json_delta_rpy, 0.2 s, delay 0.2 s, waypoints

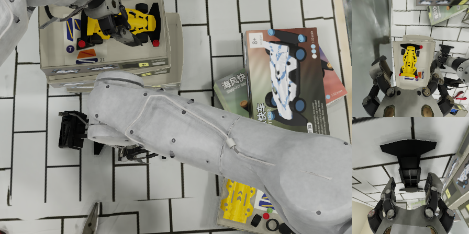R 390 102 15, 2 0 -100, 99 -11 2, 79. L 569 85 203, 13 -44 -89, -99 -9 -11, 106. Camera 213 25 940, 22 -1 -97, -4 -100 0

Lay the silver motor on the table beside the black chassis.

{"right": {"position": {"x": -2.0, "y": 0.1, "z": -4.0}, "rotation": {"roll": -0.1, "pitch": 0.1, "yaw": 0.1}, "grip": 0.84}, "left": {"position": {"x": -0.3, "y": 0.9, "z": 0.3}, "rotation": {"roll": 0.1, "pitch": 0.2, "yaw": 0.4}}}
